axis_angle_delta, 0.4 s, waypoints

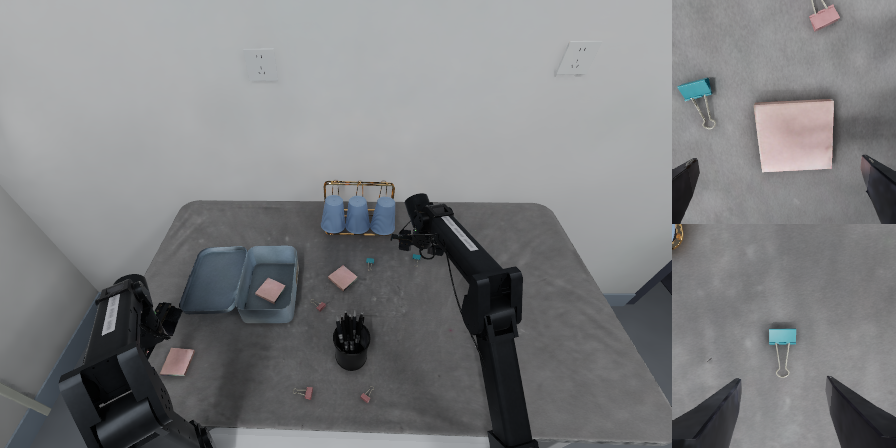R 541 -197 84, 38 -9 -92, -19 -98 2, 49. L 210 454 87, 0 12 -99, 100 -8 -1, 94. Camera -121 15 854, 71 4 -71, 3 -100 -2

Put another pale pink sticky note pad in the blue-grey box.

right position: 0.0 0.0 0.0; gripper: 5.0
left position: 1.1 -1.0 -6.7; rotation: 0.20 -0.10 0.97 0.4; gripper: 9.4
